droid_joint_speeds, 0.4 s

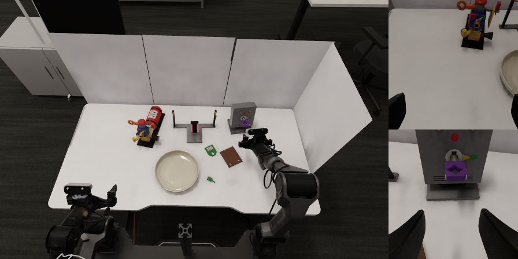R joints 2 95 -38 -17 -22 11, 419 -278 136, 83 11 -54, 14 -99 1, 51. L joints -5 0 -28 0 64 -2, 108 302 238, 82 -2 -57, 0 -100 4, 100. Camera -153 -35 1028, 55 2 -83, 5 -100 1

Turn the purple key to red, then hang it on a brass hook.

[-0.03, 0.26, -0.21, -0.11, -0.13, 0.07, 0.50, 0.00, 0.00, 0.00, 0.00, 0.00, 0.00, 0.00]
